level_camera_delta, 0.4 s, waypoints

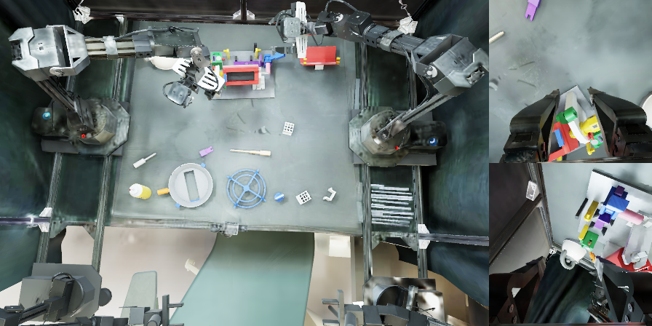R 91 862 564, -78 58 24, 7 45 -89, 64. L -122 895 384, -5 98 -18, -87 5 49, 37. Camera 1016, 0 98 18, 100 0 0

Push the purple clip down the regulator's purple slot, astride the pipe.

R500500500500500500500 L509562355517556490501
